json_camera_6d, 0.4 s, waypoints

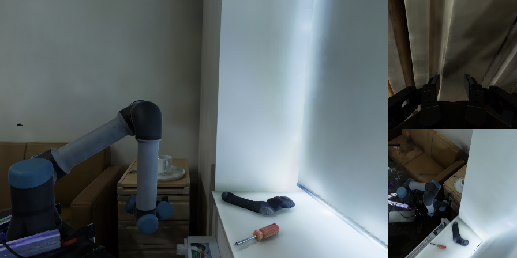R -263 418 1301, -48 22 85, 16 97 -17, 38. Camera 670, 2 -99 -13
{"arm": {"position": [-0.263, 0.418, 1.301], "rotation": [0.863, -0.056, 0.502, 0.160, 0.973, -0.167], "gripper": 0.038}}

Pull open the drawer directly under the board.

{"arm": {"position": [-0.264, 0.421, 1.303], "rotation": [0.862, -0.057, 0.504, 0.161, 0.973, -0.166], "gripper": 0.039}}
